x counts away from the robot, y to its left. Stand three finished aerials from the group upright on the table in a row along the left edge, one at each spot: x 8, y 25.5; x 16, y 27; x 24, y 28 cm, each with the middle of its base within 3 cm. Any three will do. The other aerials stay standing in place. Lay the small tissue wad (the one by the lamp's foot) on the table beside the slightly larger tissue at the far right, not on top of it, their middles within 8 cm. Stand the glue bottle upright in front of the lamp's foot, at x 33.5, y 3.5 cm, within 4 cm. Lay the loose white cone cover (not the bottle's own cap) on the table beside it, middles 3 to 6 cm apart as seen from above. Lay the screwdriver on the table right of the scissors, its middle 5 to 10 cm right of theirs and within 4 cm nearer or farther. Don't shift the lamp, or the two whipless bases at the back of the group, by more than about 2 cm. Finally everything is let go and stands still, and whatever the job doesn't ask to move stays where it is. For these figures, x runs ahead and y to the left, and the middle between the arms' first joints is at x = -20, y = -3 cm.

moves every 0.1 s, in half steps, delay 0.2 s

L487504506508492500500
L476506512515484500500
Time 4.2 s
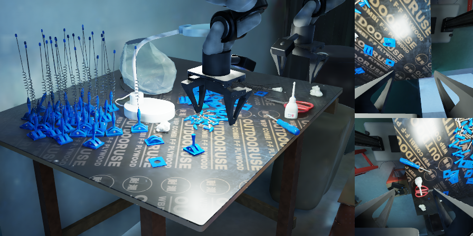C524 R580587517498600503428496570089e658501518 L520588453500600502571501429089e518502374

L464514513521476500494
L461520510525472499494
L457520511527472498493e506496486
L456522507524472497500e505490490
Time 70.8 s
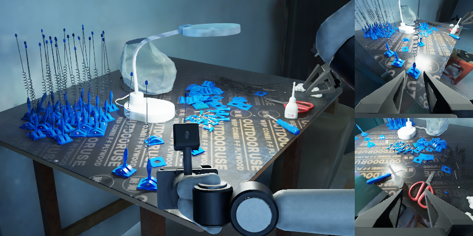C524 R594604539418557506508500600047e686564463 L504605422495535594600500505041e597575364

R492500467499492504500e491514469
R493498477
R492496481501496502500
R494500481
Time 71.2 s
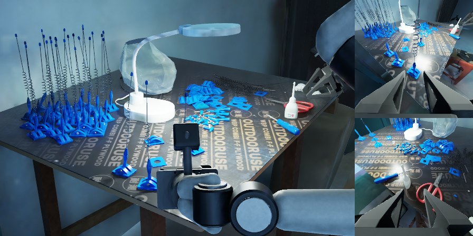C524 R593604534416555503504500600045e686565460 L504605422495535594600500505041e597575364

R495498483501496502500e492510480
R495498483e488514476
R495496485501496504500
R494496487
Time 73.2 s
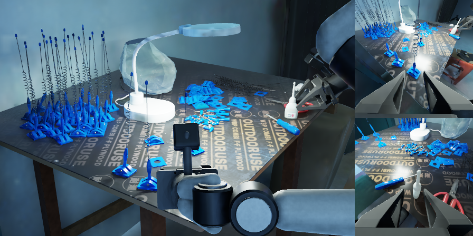C524 R583612527415553499500501600045e682569460 L504605422495535594600500505041e597575364

R497506509500500500495
R503502510500502500490
R504504505499502498490
R502504506499502498490
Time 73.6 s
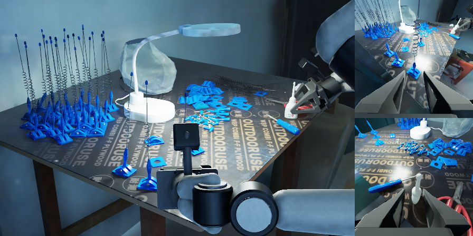C524 R581614528415553500499500600035e681570462 L504605422495535594600500505041e597575364

R502504506500502500490
R502502506500500500490
R503502503499500498490
R501500502500500500490
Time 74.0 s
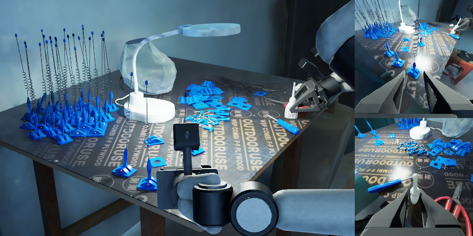C524 R581614529415553500500500600020e681570462 L504605422495535594600500505041e597575364

R497498499500500500491
R500500500500500500492
R500498500500500500495
R500498500500500500495
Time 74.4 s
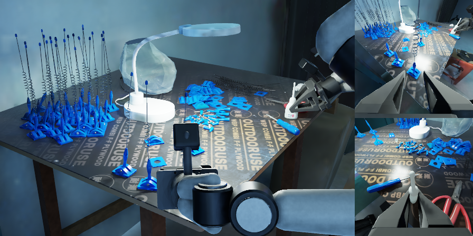C524 R581614529415553500500500600015e680570462 L504605422495535594600500505041e597575364

R498486501500500500505
R498472501
R494452502
R491440499
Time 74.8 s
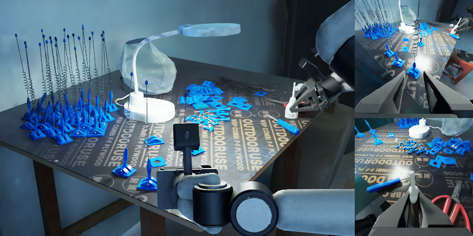C524 R581613530416554501501499600015e681570462 L504605422495535594600500505041e597575364

R495462497
R497484499
hold
hold
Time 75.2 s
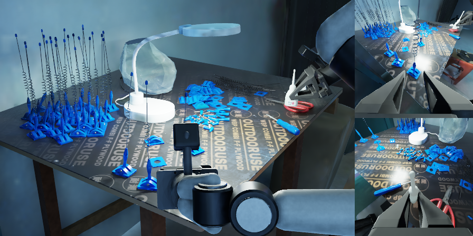C524 R580605530416554501500499600015e681569463 L504605422495535594600500505041e597575364

hold
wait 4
R469498495
R440496489500502500500
R448490495
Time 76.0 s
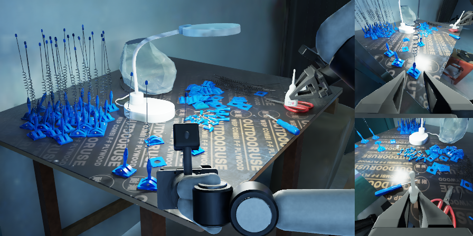C524 R579606529416554500500501600015e680570464 L504605422495535594600500505041e597575364

R453486504506502500500
R442496501504504499500
R422492491
R453488504506502500500
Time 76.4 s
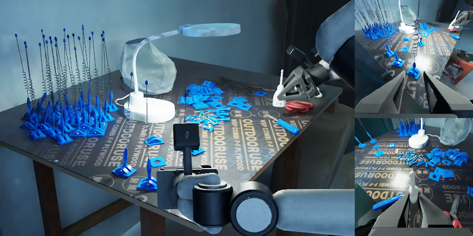C524 R567605526415553500502503600015e676572468 L504605422495535594600500505041e597575364

R456490505506504500500e481498541
R446500500504506499500e472498546
R426496490
R456494505
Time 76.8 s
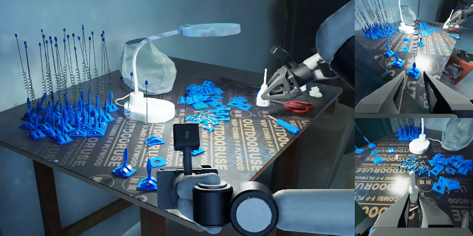C524 R554604524415552502503501600015e670573476 L504605422495535594600500505041e597575364

R456498507
R444504501503504497500
R424498492
R452490507504504501500
